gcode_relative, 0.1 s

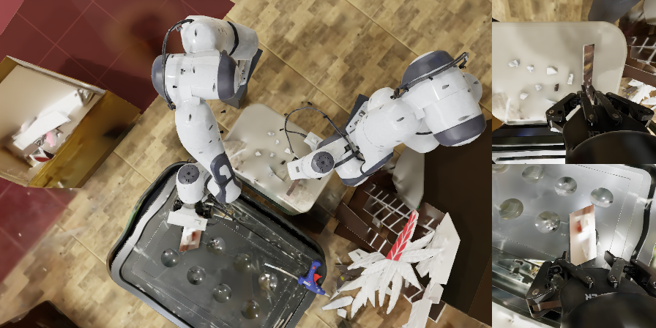R 596 -186 43, 45 11 -89, 24 -97 0, 88. L 238 139 25, 0 1 -100, 15 99 1, 16. Camera 417 -38 1396, -7 -4 -100, -42 91 0

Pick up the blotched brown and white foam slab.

T1 G91 G1 X-0.2 Y-0.1 Z-6.7
T2 G91 G1 X1.3 Y0.3 Z-7.3 A0.0 B0.0 C0.0 S0.0
